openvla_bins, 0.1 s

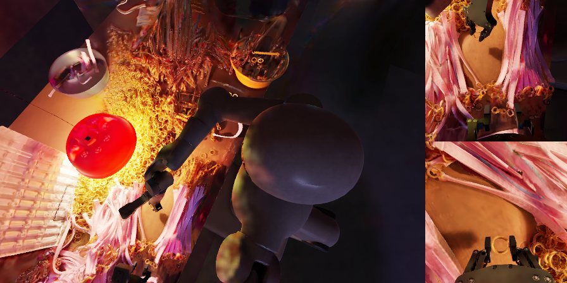R -264 283 921, -32 55 77, -62 -74 27, 27. L -253 441 724, 11 -25 96, 98 18 -7, 35. Camera 1014, 0 -34 -94

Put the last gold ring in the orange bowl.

133 118 124 128 128 128 46 128 128 128 128 128 128 128
